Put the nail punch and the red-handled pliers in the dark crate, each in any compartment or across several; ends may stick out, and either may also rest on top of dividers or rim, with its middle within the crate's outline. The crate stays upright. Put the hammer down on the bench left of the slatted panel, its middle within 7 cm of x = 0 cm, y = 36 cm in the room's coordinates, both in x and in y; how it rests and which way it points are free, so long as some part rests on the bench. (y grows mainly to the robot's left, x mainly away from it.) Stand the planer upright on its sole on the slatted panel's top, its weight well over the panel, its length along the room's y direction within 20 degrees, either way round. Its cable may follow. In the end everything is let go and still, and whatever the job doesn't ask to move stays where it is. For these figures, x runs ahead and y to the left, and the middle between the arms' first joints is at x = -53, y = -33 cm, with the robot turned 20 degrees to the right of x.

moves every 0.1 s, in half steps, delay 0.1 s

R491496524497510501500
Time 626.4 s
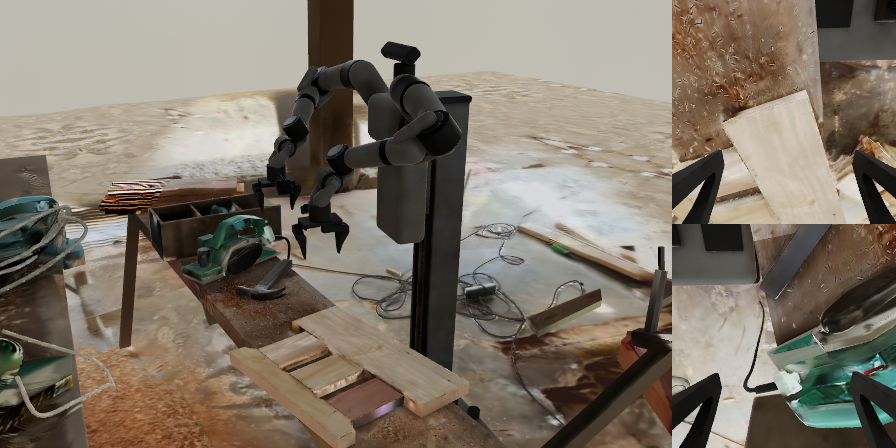C521 R455676749499600500406499467089e488588820 L490677666503600502594497533089e556589631

R481492546494518504500
R464486589488534509500
R460486613484542509500
R451486636486550510500
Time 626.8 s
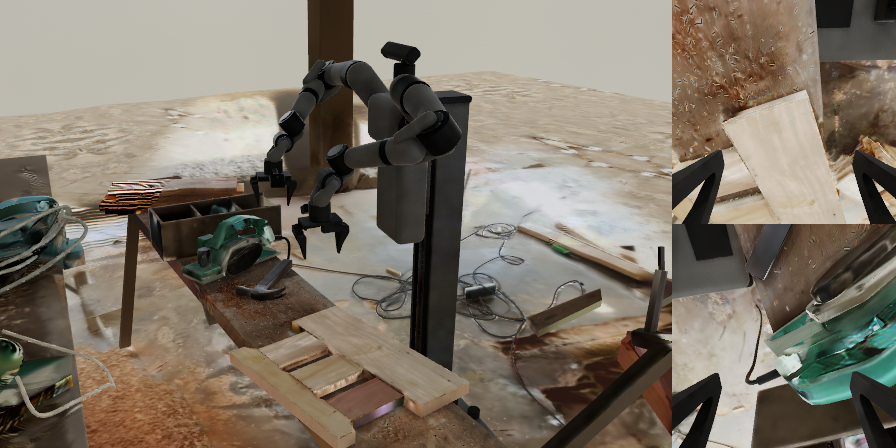C521 R450674760495600493402494483089e495583824 L490677666503600502594497533089e556589631

R451486637486550510500
R448486634486550510500
R448490632485550512500
R449496630485548512500
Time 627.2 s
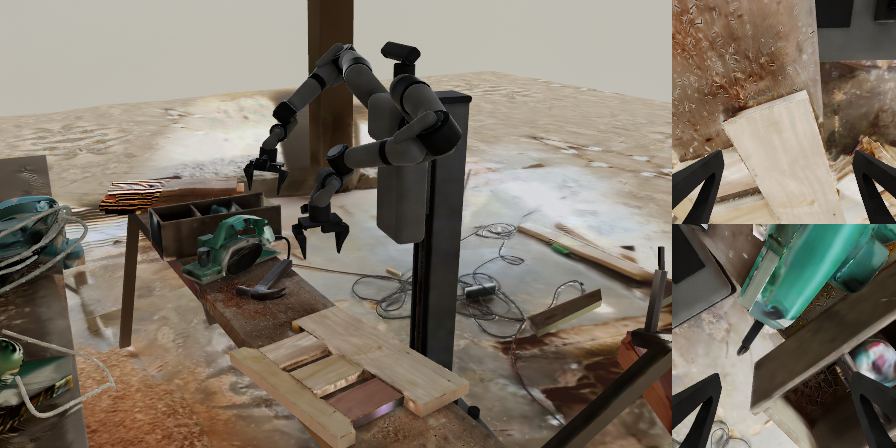C521 R440671787484598486403487520089e508571828 L490677666503600502594497533089e556589631

R453502630484548509500
R456508629484548509500
R453510625484548509500
R454516624484548509500
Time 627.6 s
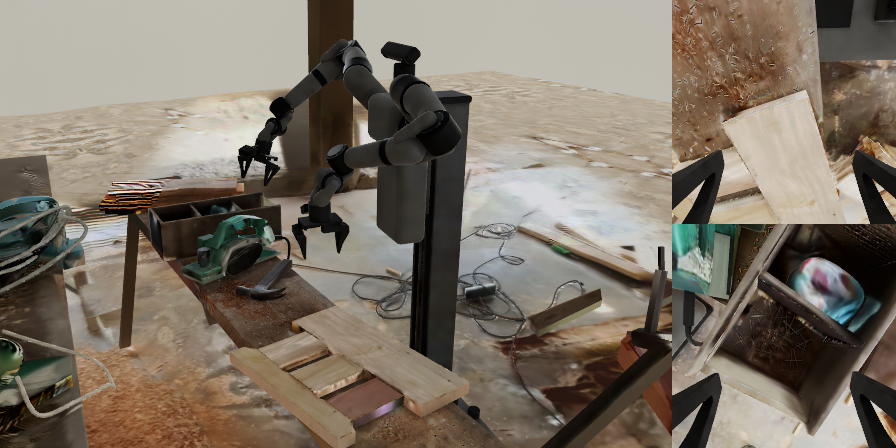C521 R430671814471594483417484553089e511569828 L490677666503600502594497533089e556589631

R452518623483548511500
R453518607483544511500
R452516600484540509500
R462514569487528508500
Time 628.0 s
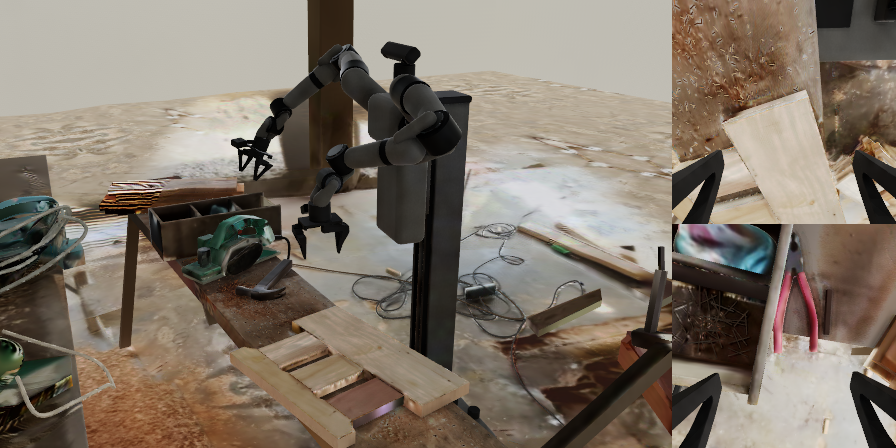C521 R423673837460591485438486577089e508572829 L490677666503600502594497533089e556589631

R474514542490518505500
R487512506493506502500
R490506492
R494502487
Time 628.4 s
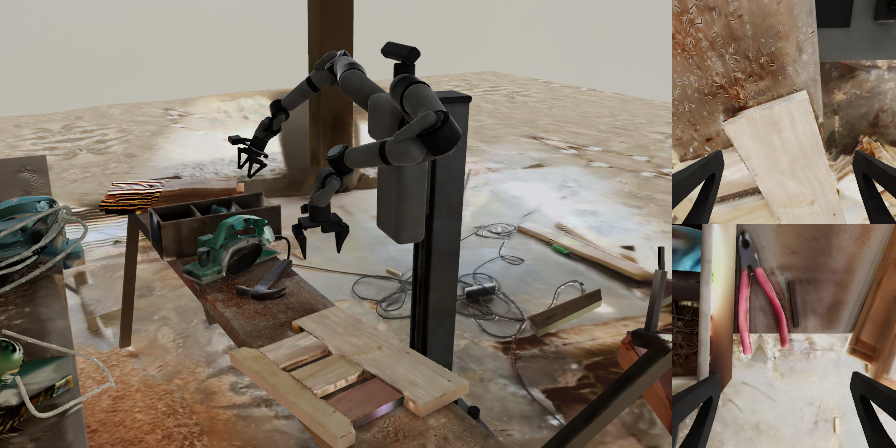C521 R417675851454588488453487587089e504577829 L490677666503600502594497533089e556589631

R496502488
R496502488
R496502488
R497502490
R496502492
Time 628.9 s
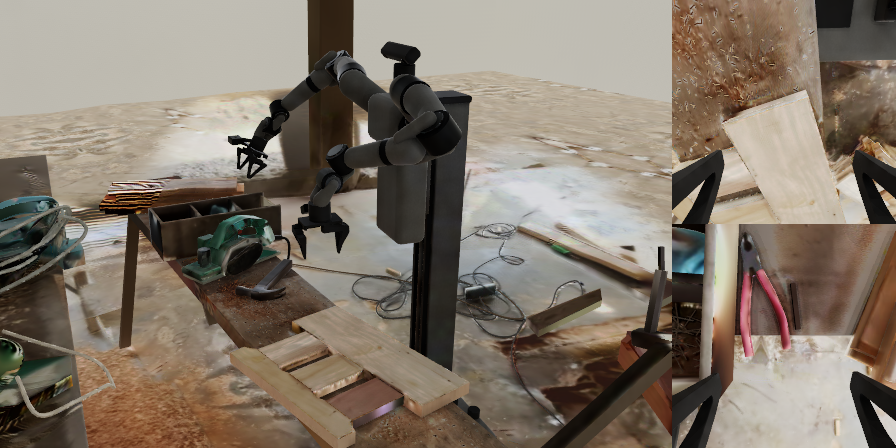C521 R417675850454588487452488587089e504577829 L490677666503600502594497533089e556589631

R498500495
hold
hold
hold
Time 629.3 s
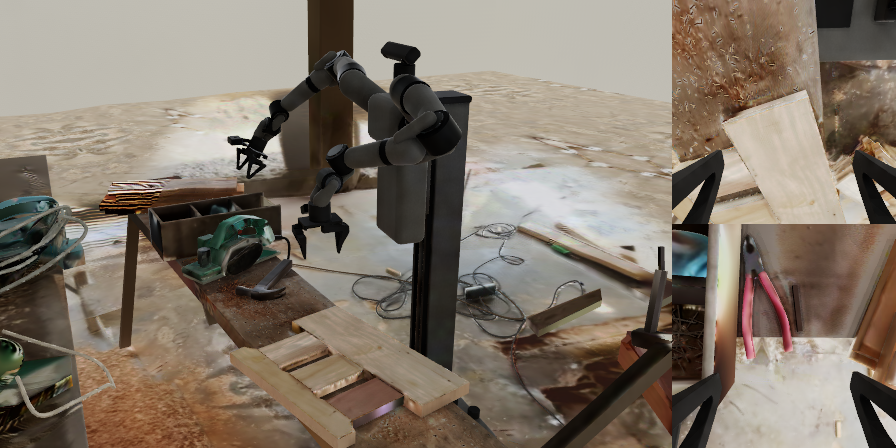C521 R417675849454588486452488587089e503578829 L490677666503600502594497533089e556589631

R490518499501496496460
R480536495502492494460
R468570489504484489461
R466596488506478483482
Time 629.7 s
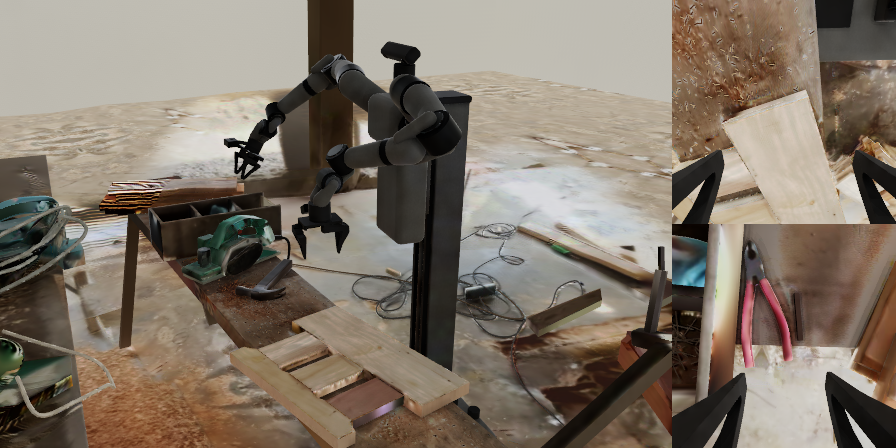C521 R413678848456588484448489584047e500582828 L490677666503600502594497533089e556589631

R464608483506478483500
R469608478505480485500
R481600482505486487500
R486592485503490491500
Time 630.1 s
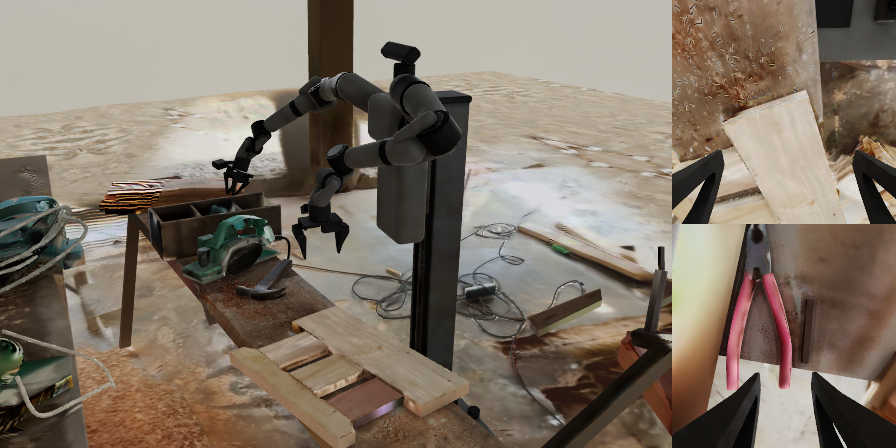C521 R405696845466592482435491576035e489600824 L490677666503600502594497533089e556589631

R497580490502494494500
R503570491
R508552496
R506534500
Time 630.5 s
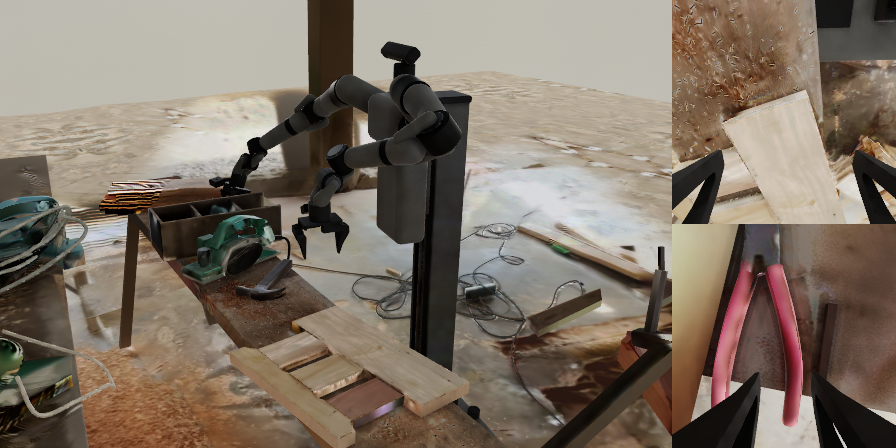C521 R403710843469593482433492573035e484613819 L490677666503600502594497533089e556589631

R504516501
R503504503
R502500505
R502500507
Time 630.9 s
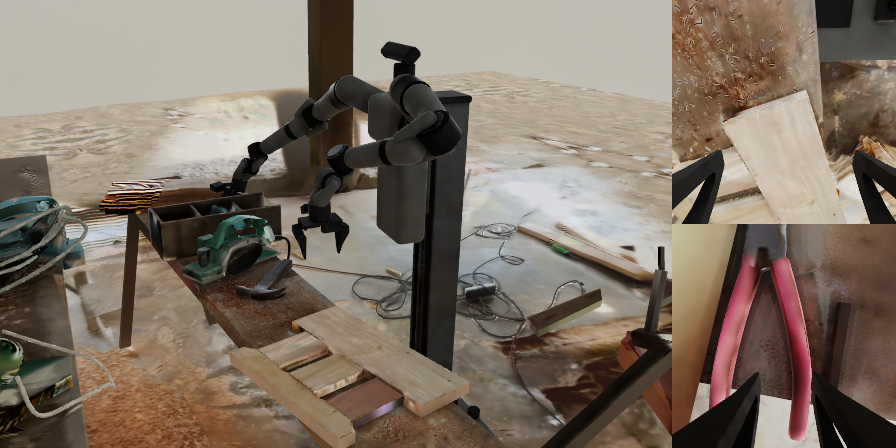C521 R404713843469593481432492573035e484615818 L490677666503600502594497533089e556589631

R502500507
R502500507
R502500507
R501500504
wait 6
R499504504
R500508506
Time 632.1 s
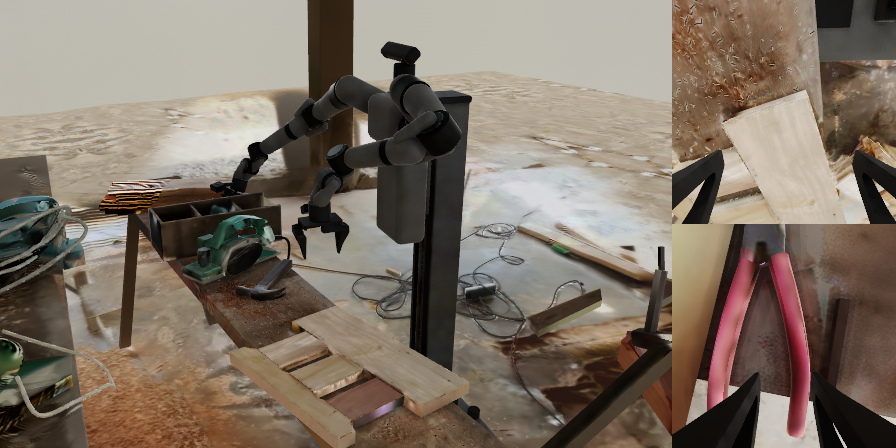C521 R404713844470594483432492573035e484616817 L490677666503600502594497533089e556589631

R499516504
R503528499
R505532493
R504532489
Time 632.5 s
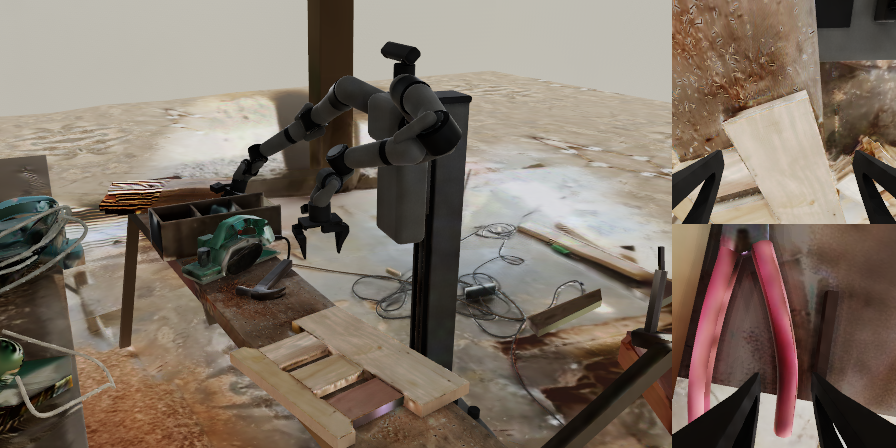C521 R403716846469594484433491573035e482619815 L490677666503600502594497533089e556589631

R501524490
R503516492
R505510493498500499493
R501504496498500499493
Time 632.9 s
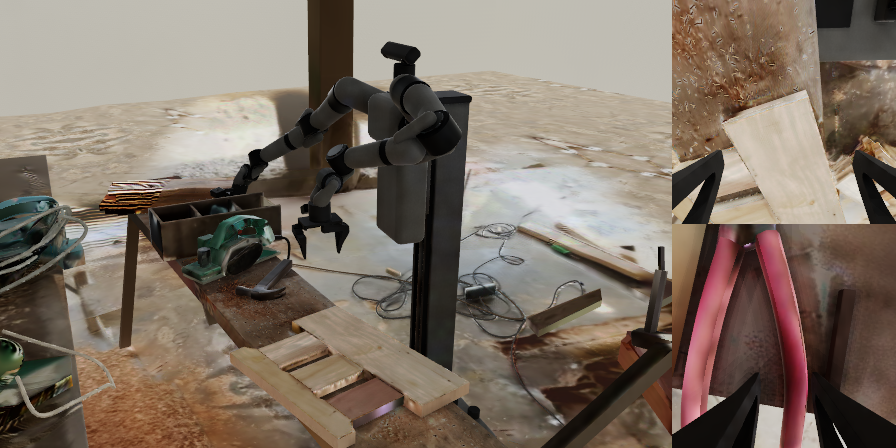C521 R403719845470594483432491573035e482623813 L490677666503600502594497533089e556589631

hold
hold
R503504497
R501502496
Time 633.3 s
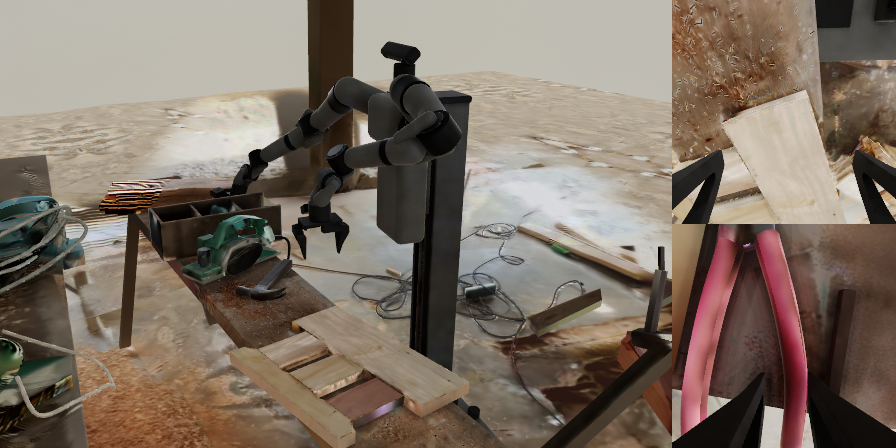C521 R403719845469594483433491573028e482623813 L490677666503600502594497533089e556589631

R501502496500500500472
R499500496500500500472
R500500500500500500483
R500500500500500500484
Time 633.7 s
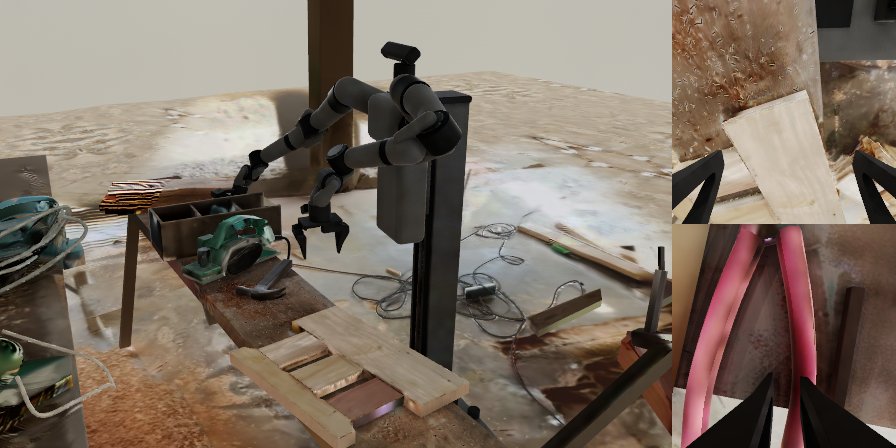C521 R404720845470594482432492573017e482623813 L490677666503600502594497533089e556589631

R500500500500500500484
R500500500500500500484
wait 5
R499496504
R499492504
R494484506
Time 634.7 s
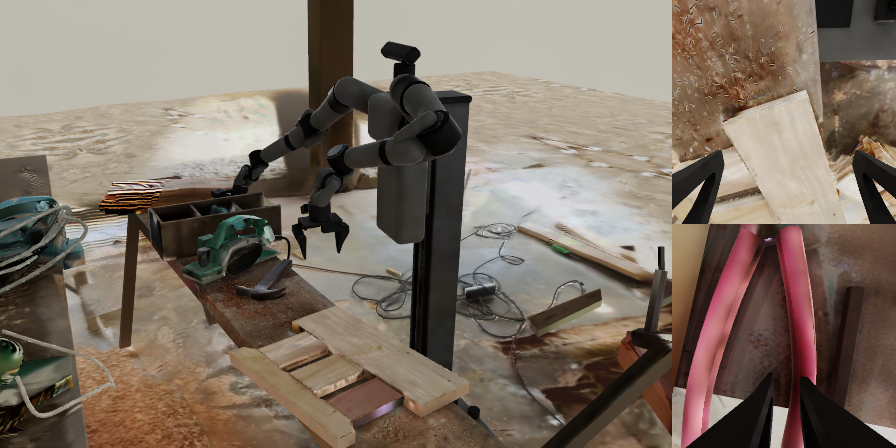C521 R404720845471594482432493573017e482623813 L490677666503600502594497533089e556589631

R489476507
R488464509
R487450512
R482426515
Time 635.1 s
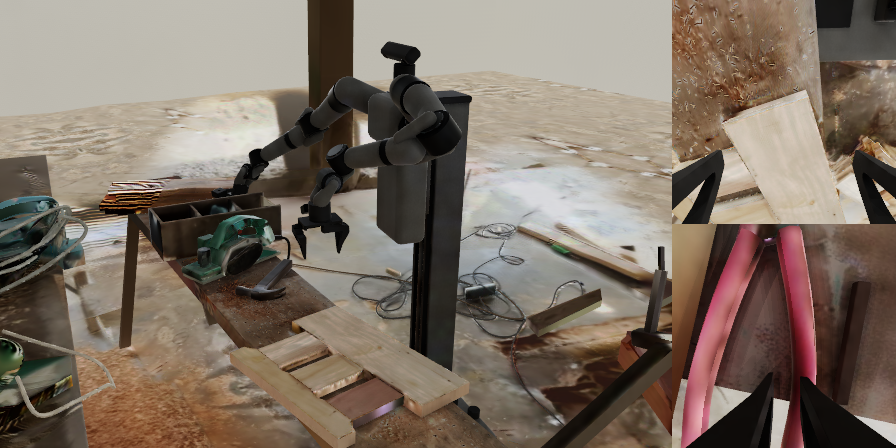C521 R406719845473595481431495572017e482621814 L490677666503600502594497533089e556589631

R477408517502502507490
R475384521504502508490
R479368522502504507490
R480364520502504507490
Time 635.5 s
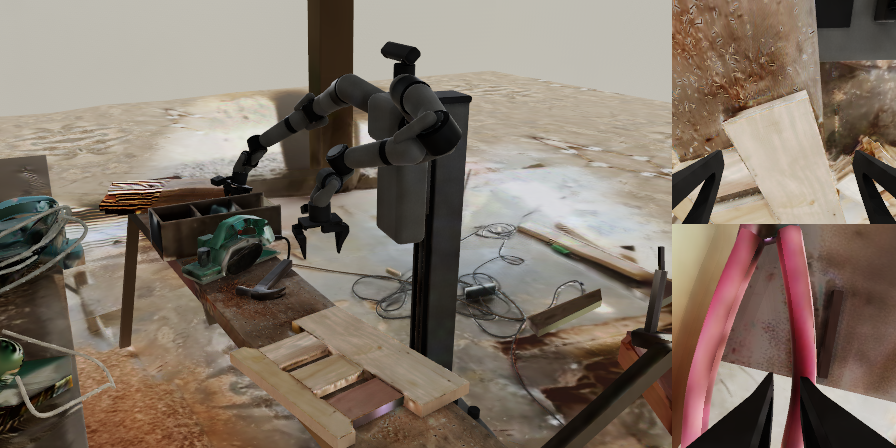C521 R405705845474595481431496572017e485609820 L490677666503600502594497533089e556589631

R480368520504502508490
R485402514
R488430509
R493462502
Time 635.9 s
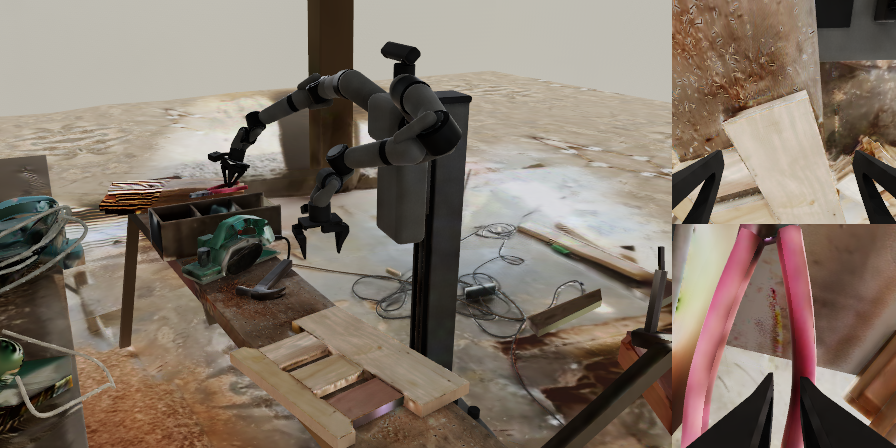C521 R403686848471594483431493572017e489596824 L490677666503600502594497533089e556589631

R494478500
R493484502
R493484502
R493484502
R493484502
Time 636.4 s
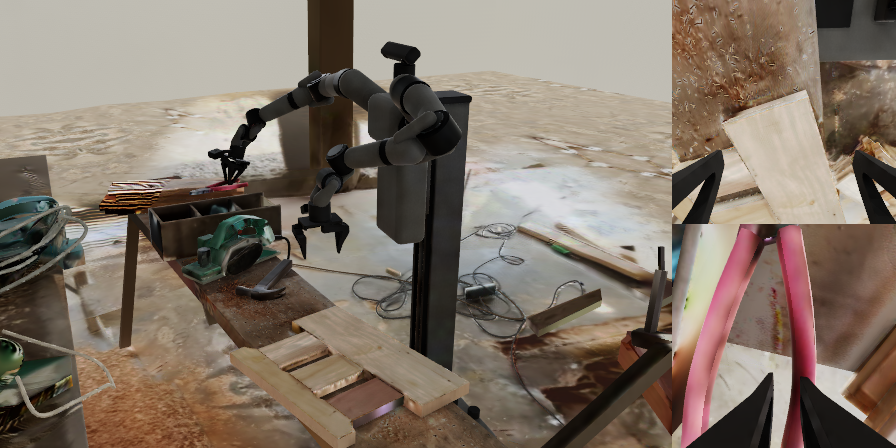C521 R403684848472594483431493572017e489594824 L490677666503600502594497533089e556589631

R493486502
R496492501
R498496499
hold
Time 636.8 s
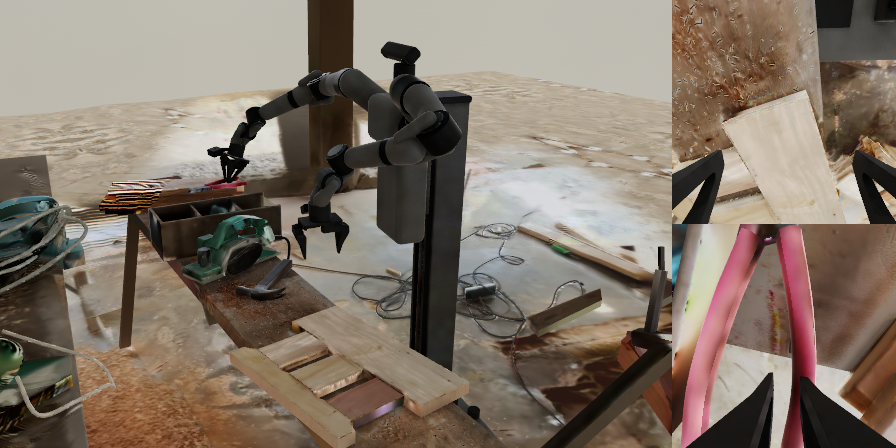C521 R403683848471594483432492573017e490593824 L490677666503600502594497533089e556589631

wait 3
R494488487
R490476475
R476470443500502500490
R466474422500504500490
R459486402499504502490
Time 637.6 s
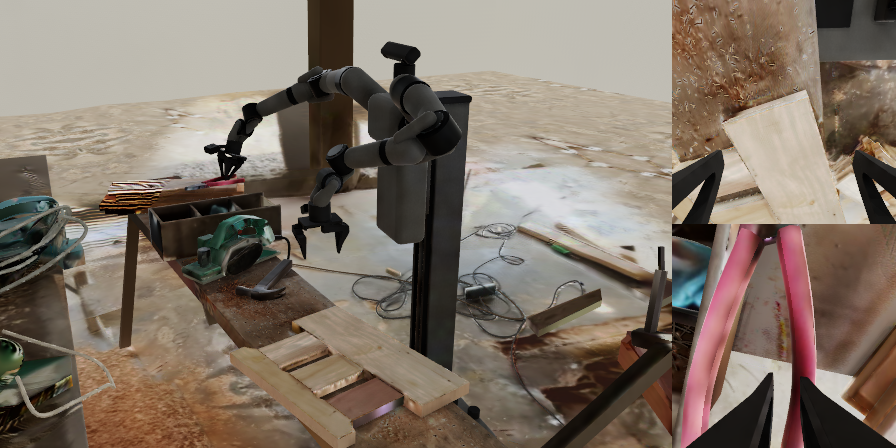C521 R401678842472594483433493574017e489591824 L490677666503600502594497533089e556589631

R458500387497504501490
R459508388497504501490
R460506392500504500490
R457500393499504502490
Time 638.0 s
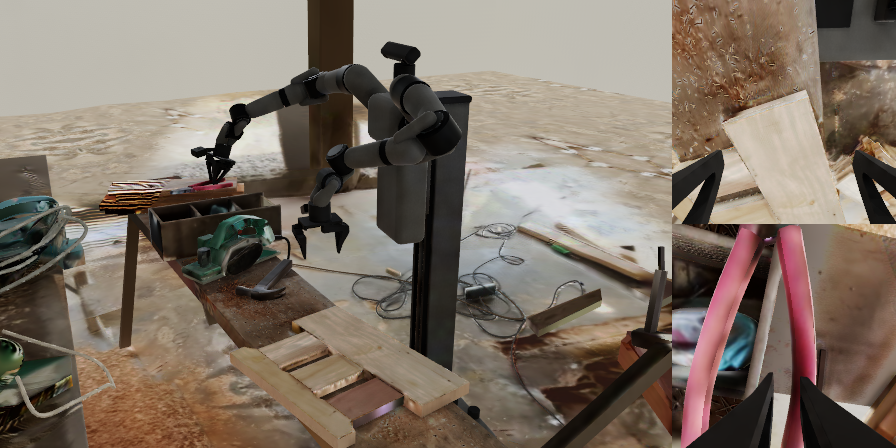C521 R393678823471594484437494577017e485592820 L490677666503600502594497533089e556589631

R453496388499504504490
R455500388
R459504390499504502490
R471528422
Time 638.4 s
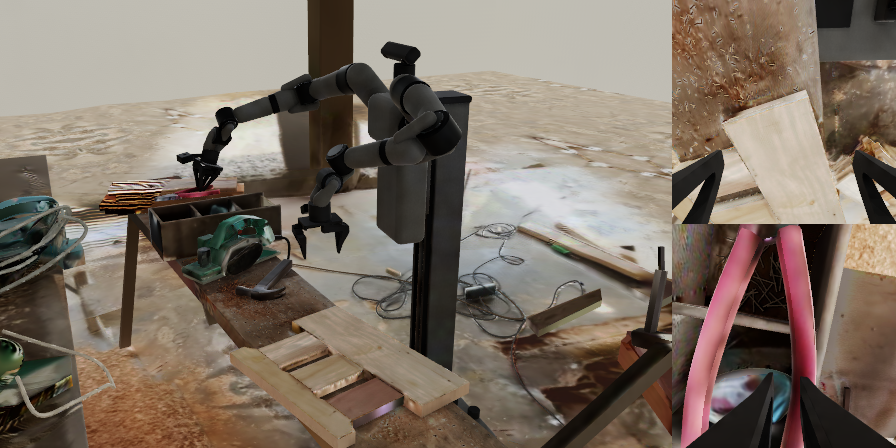C521 R386677805470594485439494579017e479596814 L490677666503600502594497533089e556589631

R478546450
R492554482
R497548497
R501534498
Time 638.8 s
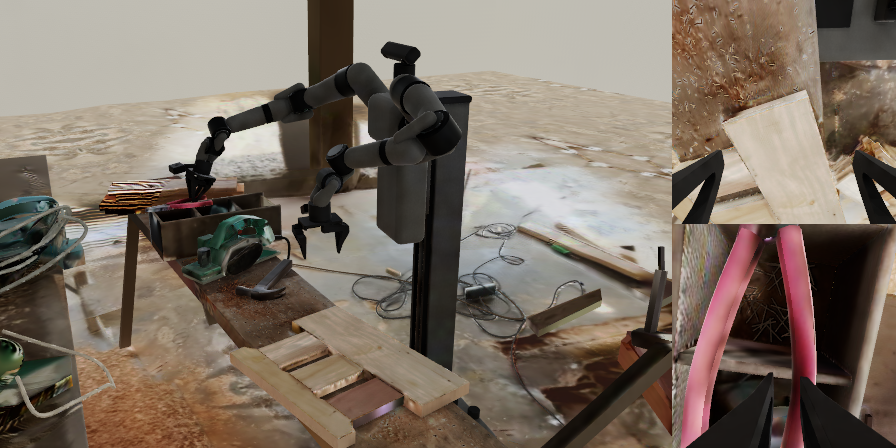C521 R383685794470594485441494581017e474602807 L490677666503600502594497533089e556589631

R492516497
R491504495501498503520
R496504494501498503520
R497504497501498503518
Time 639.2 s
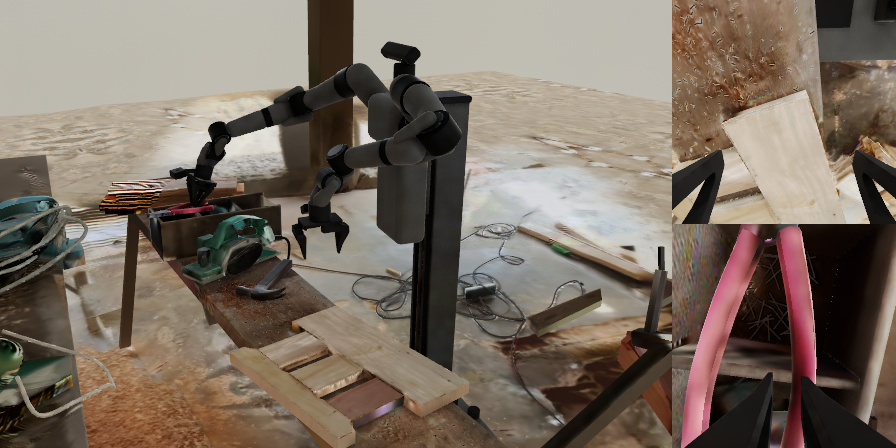C521 R382687795470594486442494581025e474604806 L490677666503600502594497533089e556589631

R499508496
R501510498
R503508499
R500504500
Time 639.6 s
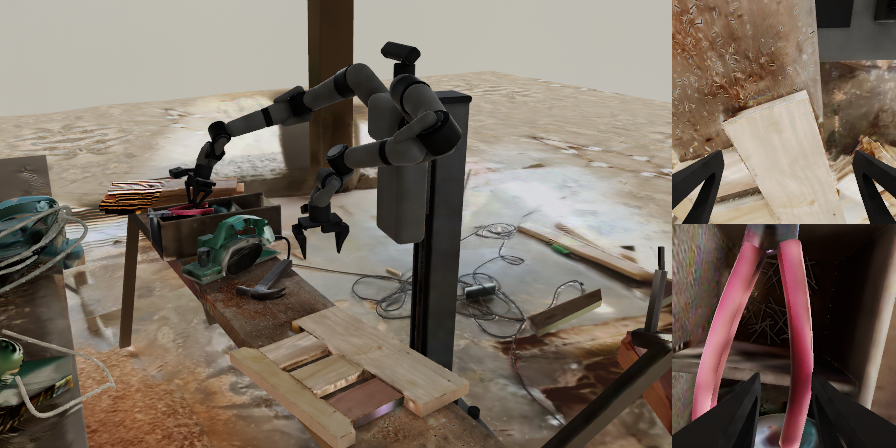C521 R382687794469594486441493581035e474604806 L490677666503600502594497533089e556589631

hold
hold
R501502496
hold
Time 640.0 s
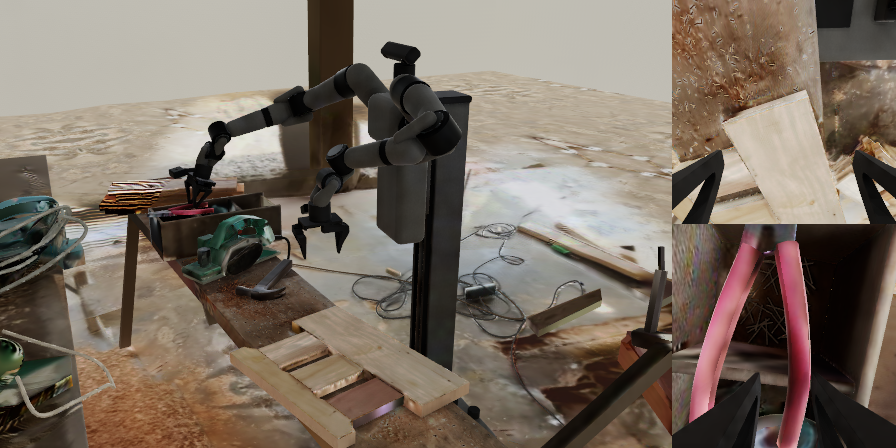C521 R381687794468594486441492580035e474604806 L490677666503600502594497533089e556589631

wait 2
R500484500
R500464500
R505438523497506503522
R508416556494512506522
R512440615492522512513
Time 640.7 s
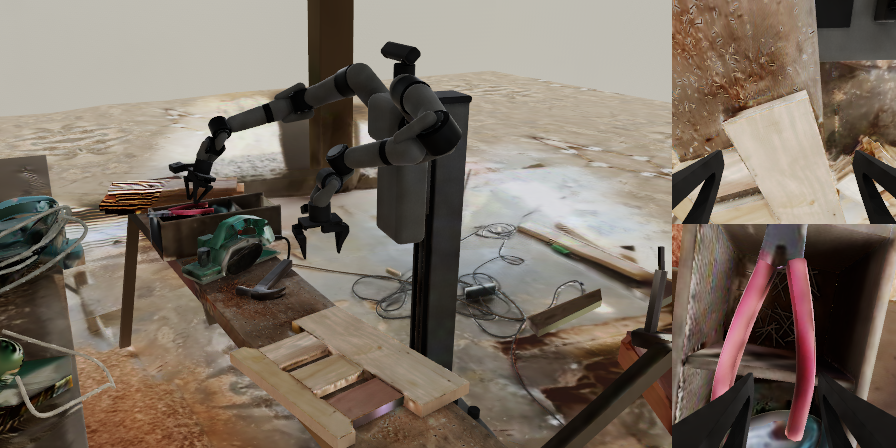C521 R382680794467593483441494581049e476601809 L490677666503600502594497533089e556589631

R516474650489528517500
R524502666487530519500
R533512663488530517500
R528510652487528519500
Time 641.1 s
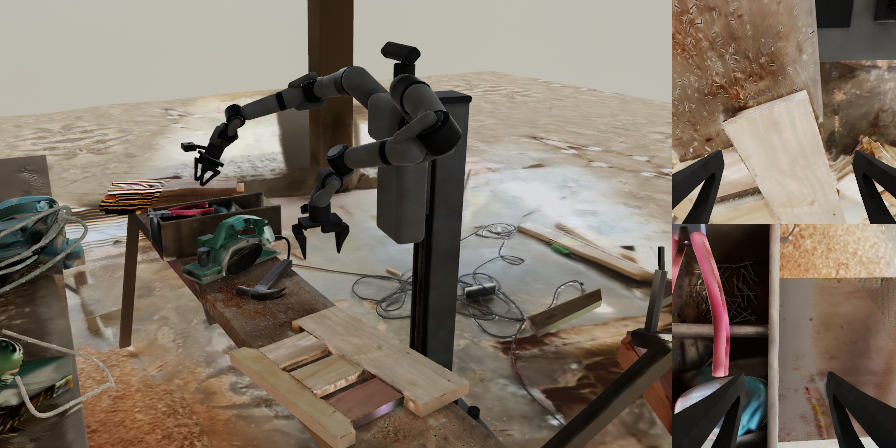C521 R384674819453586481456495590056e485595820 L490677666503600502594497533089e556589631

R526512652486528521500
R536550625489522513500
R544586590494514506500
R546612544495506502500
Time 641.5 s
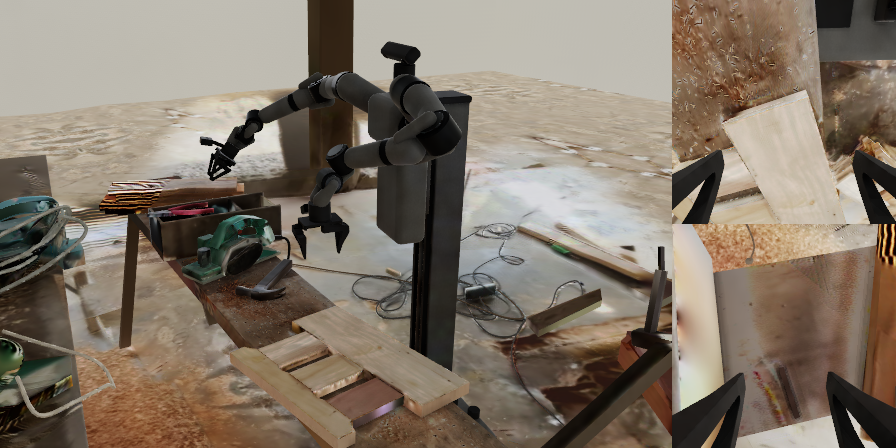C521 R389679846439577485472497596056e490597825 L490677666503600502594497533089e556589631

R543620516
R533610501
R525598502
R515580499
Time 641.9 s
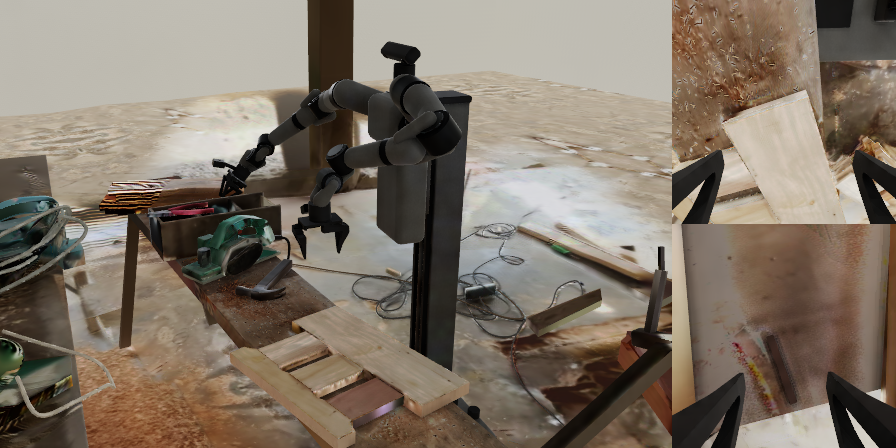C521 R396700851438577484473498596056e490610824 L490677666503600502594497533089e556589631

R509570493
R506550489
R501532490
R499512497
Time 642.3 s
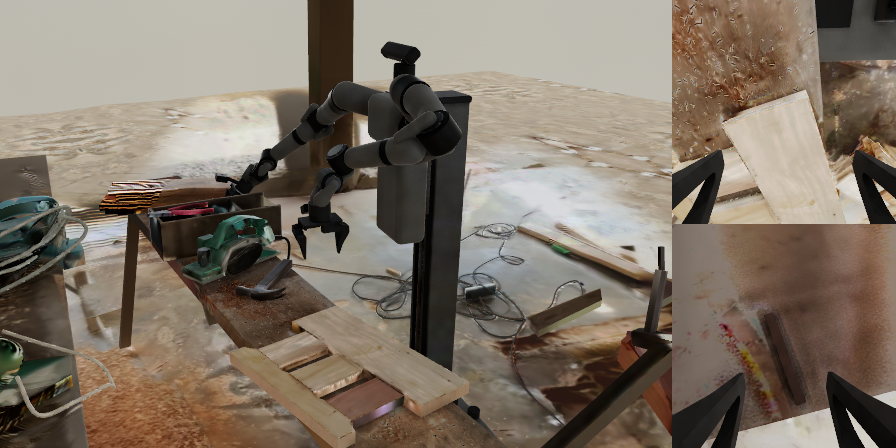C521 R398713850438577484473498596056e488620821 L490677666503600502594497533089e556589631

hold
hold
hold
R501502503
R501508503500498500500
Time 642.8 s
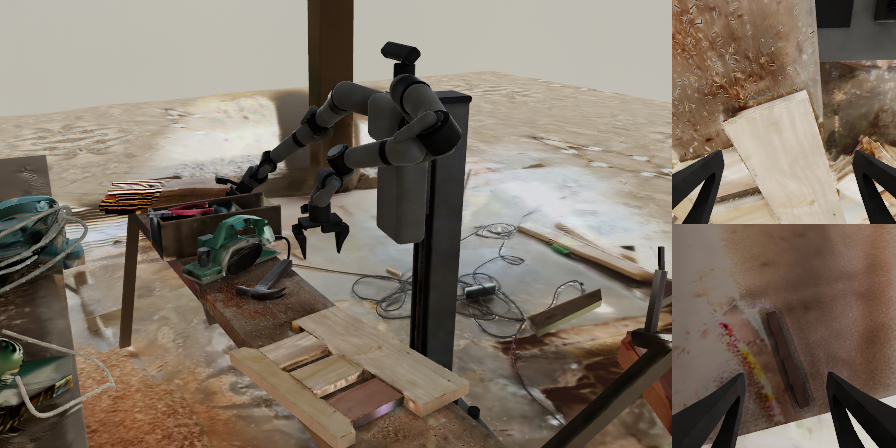C521 R398714850438577484473499596056e487622820 L490677666503600502594497533089e556589631

R502518501
R503526497
R503528492
R503526492
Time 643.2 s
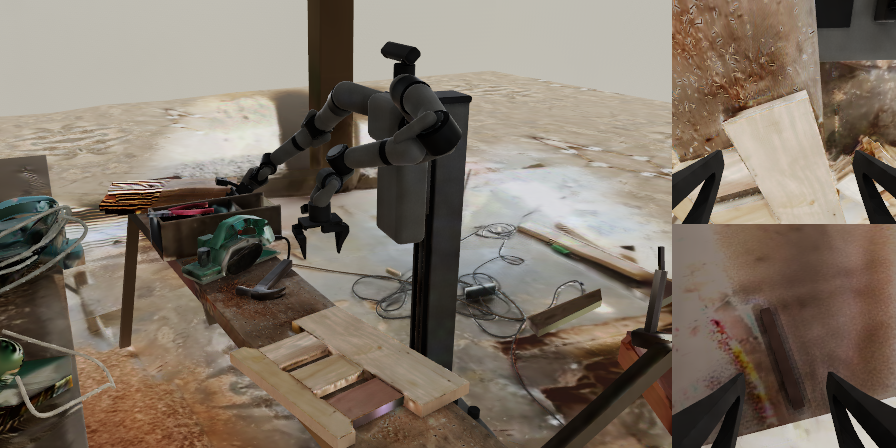C521 R398715851438577484472498596056e486624817 L490677666503600502594497533089e556589631

R502518494
R503514497
R503508499499498497493
R503506499499500497493
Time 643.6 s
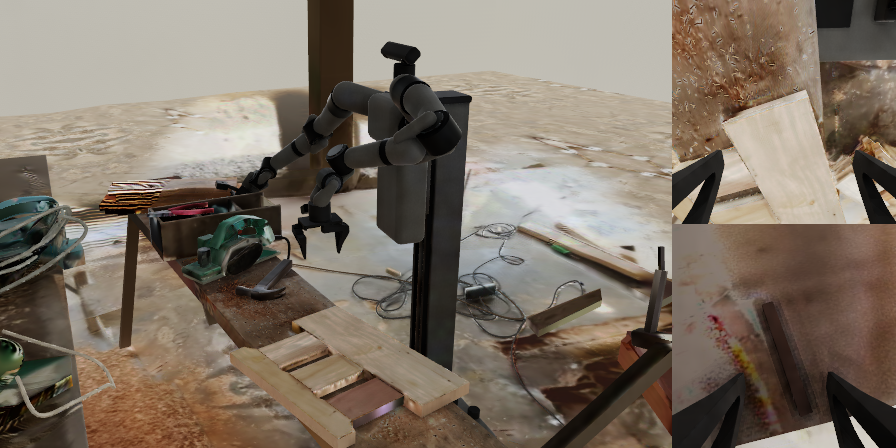C521 R397719850438576483472498596055e485628815 L490677666503600502594497533089e556589631

R503504497498500499495
R504504499
R504502501
hold
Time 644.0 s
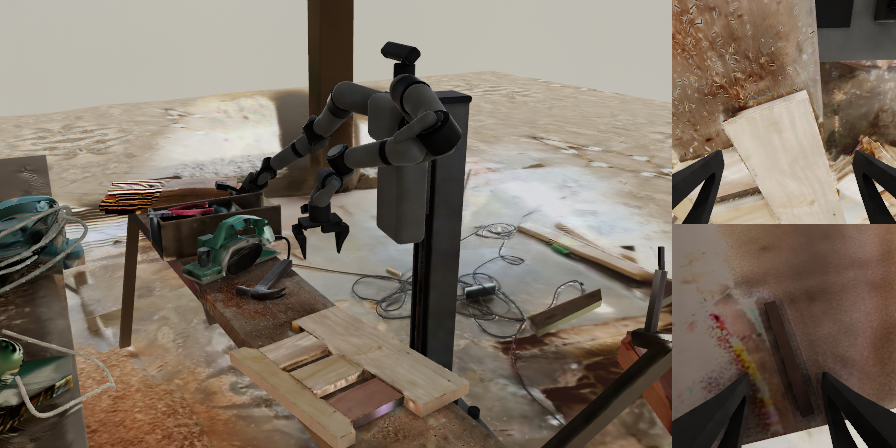C521 R398719850438577482471499596049e485629814 L490677666503600502594497533089e556589631

R502500501500502500460
R502500501500500500460
R499500502503500499465
R499500502500500500486
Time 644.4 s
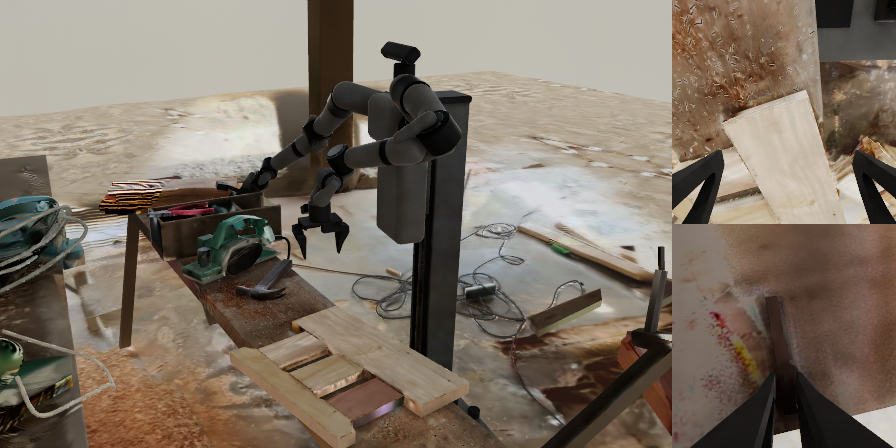C521 R398719850438577482471499596011e485629814 L490677666503600502594497533089e556589631

R501502498500500500492
R501502498500500500492
R500500500500500500492
R497494501
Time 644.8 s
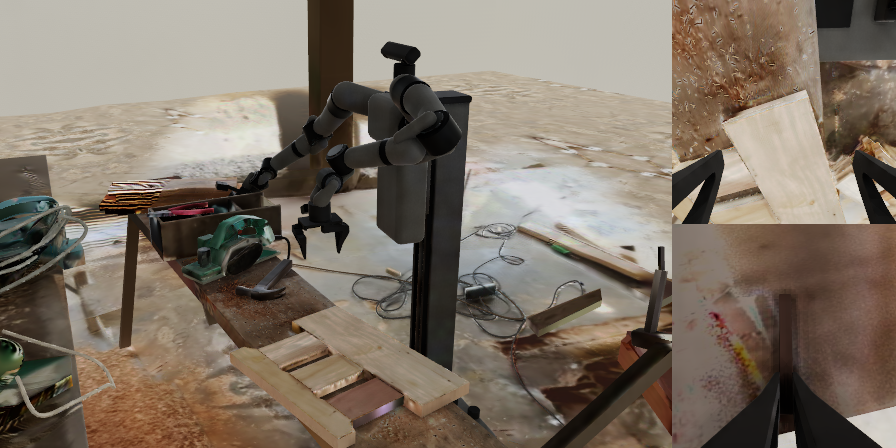C521 R398719850438577482471499596008e485629814 L490677666503600502594497533089e556589631

R497490503
R496484505
R495478509
R492464512
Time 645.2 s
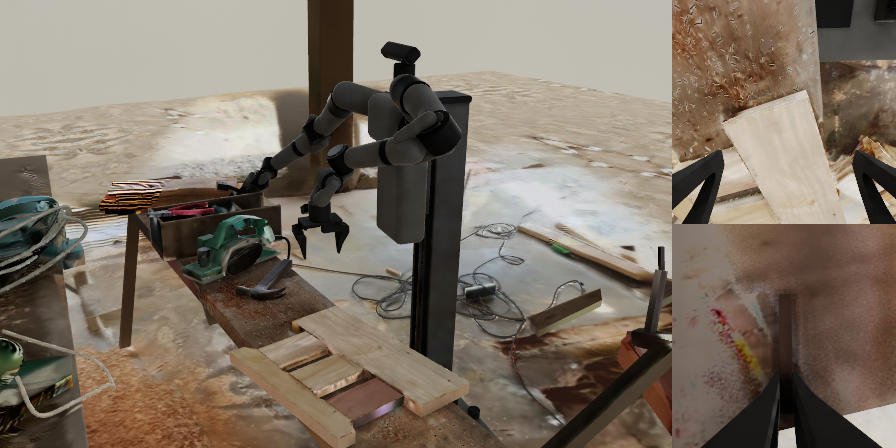C521 R399719850439577482471500596008e486627815 L490677666503600502594497533089e556589631

R487448512
R488428517
R493416521
R499396525
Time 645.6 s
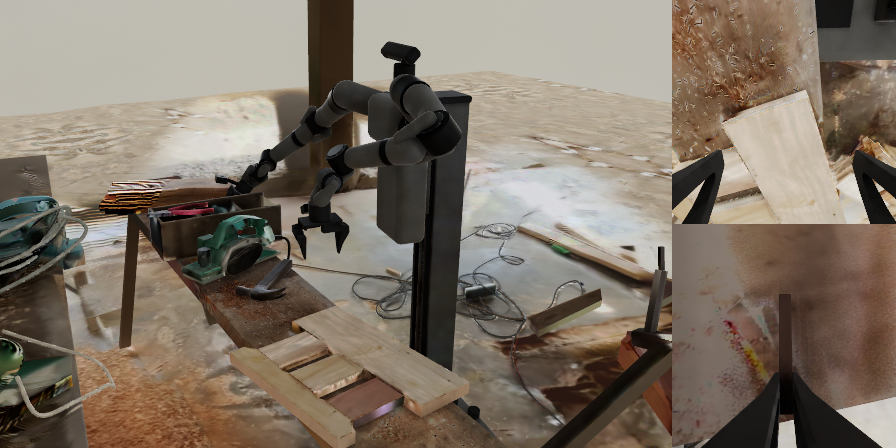C521 R398711850440577481470501596008e487619820 L490677666503600502594497533089e556589631

R505382527
R506378525
R508382526
R506412519
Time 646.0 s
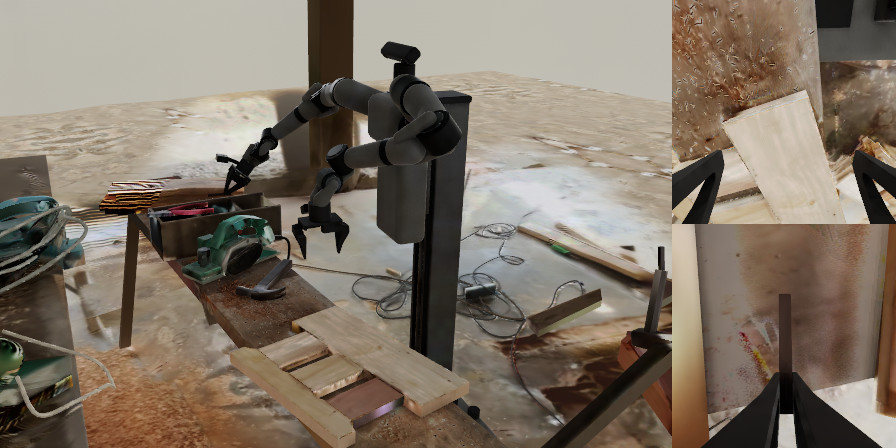C521 R400692852439577481471500596008e492602827 L490677666503600502594497533089e556589631

R503440514
R502470507
R502490501
hold
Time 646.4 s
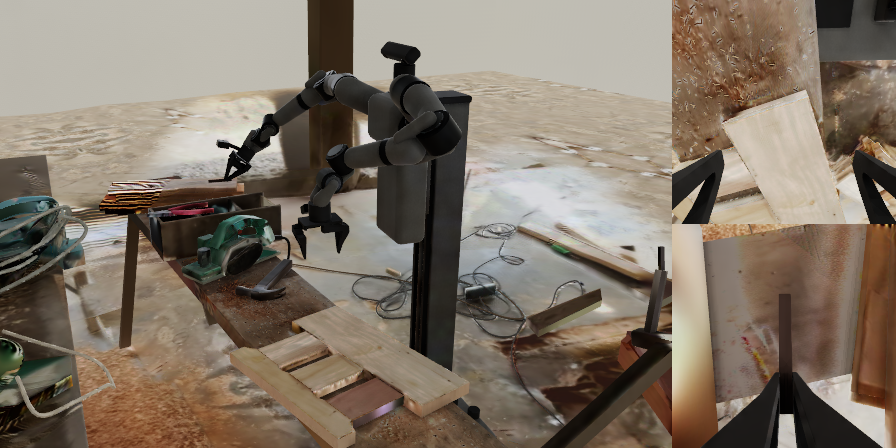C521 R400682854439577482471499596008e495593828 L490677666503600502594497533089e556589631

R501496504
R499496504
R499496504
R499496504
R499496502
R499496502
hold
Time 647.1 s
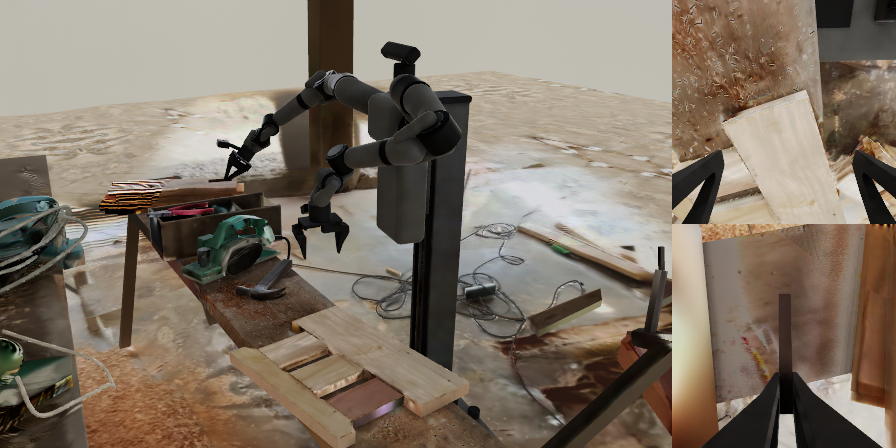C521 R400682854439577482471499596008e495593828 L490677666503600502594497533089e556589631

hold
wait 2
R505484493
R509466486
R525444466505498493492
